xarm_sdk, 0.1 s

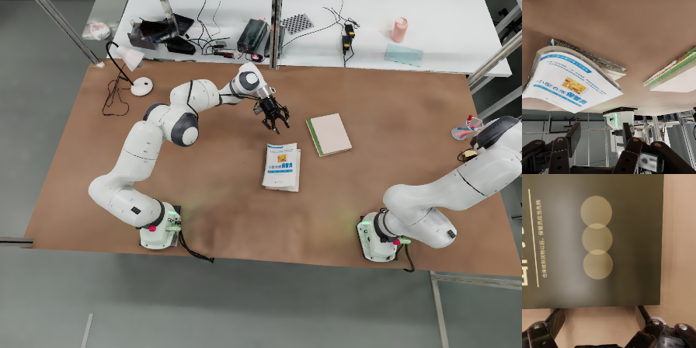R 307 -1034 3, 0 0 -100, -100 4 0, 87. L 447 -60 142, -67 -56 -50, 61 -79 7, 56. Camera -179 16 1190, 34 2 -94, 5 -100 0
right.set_servo_cartesian([306.7, -1034.1, 3.3, -179.8, 0.0, -92.4])
right.set_gripper_position(847)
left.set_servo_cartesian([447.3, -59.8, 142.4, 172.0, 59.9, 30.8])
left.set_gripper_position(543)

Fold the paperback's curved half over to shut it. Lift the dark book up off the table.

right.set_servo_cartesian([302.1, -1069.4, 3.3, -179.8, 0.0, -88.9])
left.set_servo_cartesian([447.3, -59.7, 142.4, 171.9, 60.0, 30.7])
left.set_gripper_position(537)
